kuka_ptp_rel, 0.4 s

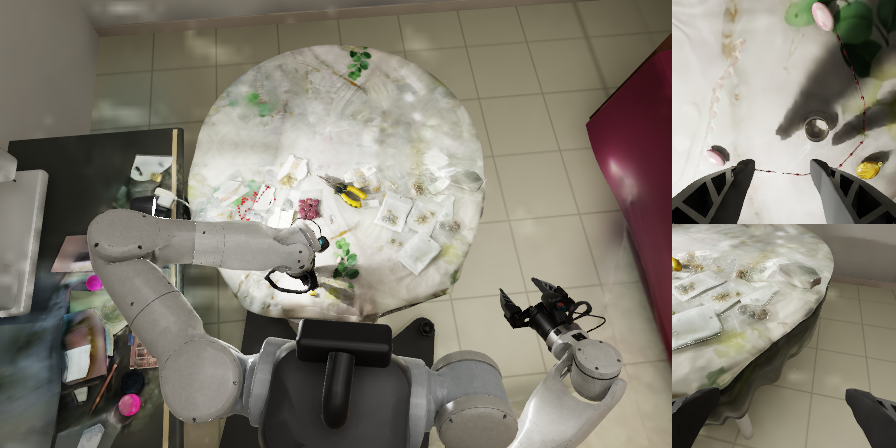R joints -129 -76 150 -123 6 29 73, 249 -407 117, 75 30 -59, 38 -93 1, 82. L joints -1 -43 27 -125 -126 52 50, 277 114 31, 4 -3 -100, -79 -61 -1, 39. Camera 13 10 1140, 34 2 -94, 7 -100 1

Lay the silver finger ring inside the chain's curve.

L: PTP_REL {A1 -5.20, A2 -1.42, A3 5.51, A4 0.71, A5 8.01, A6 2.13, A7 -10.79}
L: GRIP(39.6)
